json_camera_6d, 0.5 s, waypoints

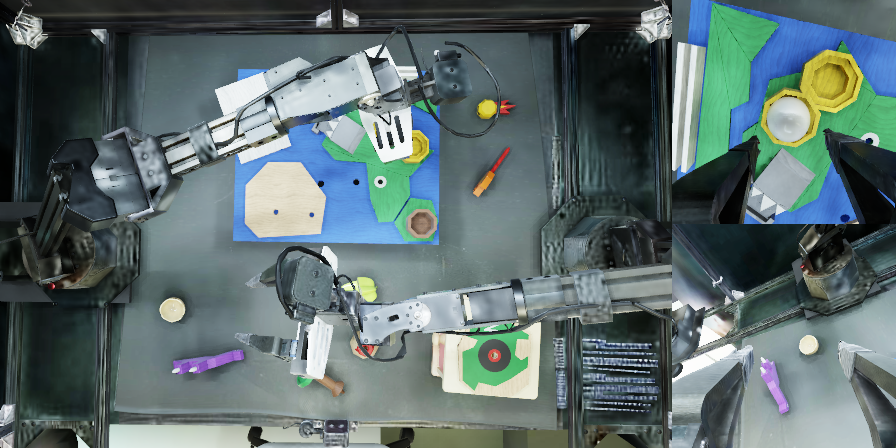R -110 110 583, -94 4 33, 11 -89 43, 59. L 82 -160 708, 27 -2 96, 24 97 -5, 44. Camera 861, -2 -5 -100
{"right": {"position": [-0.110, 0.110, 0.583], "rotation": [-0.310, -0.445, -0.840, 0.111, -0.894, 0.433], "gripper": 0.059}, "left": {"position": [0.082, -0.160, 0.708], "rotation": [0.933, -0.240, -0.269, 0.237, 0.970, -0.047], "gripper": 0.044}}

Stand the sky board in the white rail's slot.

{"right": {"position": [-0.110, 0.110, 0.583], "rotation": [-0.312, -0.446, -0.839, 0.112, -0.894, 0.434], "gripper": 0.059}, "left": {"position": [0.082, -0.161, 0.695], "rotation": [0.925, -0.239, -0.296, 0.237, 0.971, -0.042], "gripper": 0.045}}
